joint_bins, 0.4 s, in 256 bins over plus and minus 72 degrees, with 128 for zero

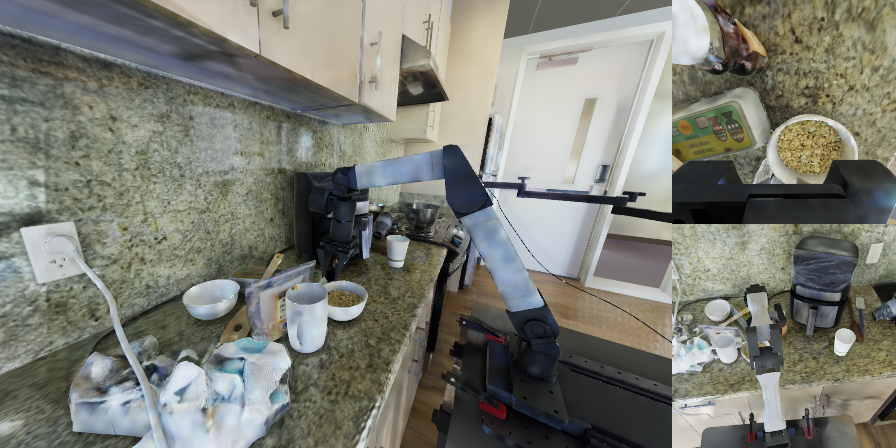R joints 4 122 112 -73 1 83, 434 71 110, 12 -1 -99, -98 -19 -12, 31. Camera 127 526 392, 52 -81 -26, -84 -54 2

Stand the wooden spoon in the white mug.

134 154 170 143 136 117 171
